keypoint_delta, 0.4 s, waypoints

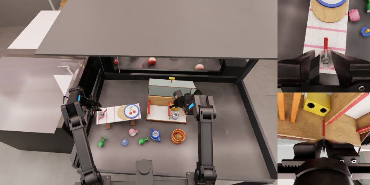R 251 1047 648, -31 64 70, -92 0 -40, 5. L -294 996 561, 54 84 9, 24 -5 -97, 30. Camera 1219, -2 82 57, 100 2 0

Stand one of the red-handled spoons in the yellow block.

R500504504495500498505500502 L501504499497501491496503500
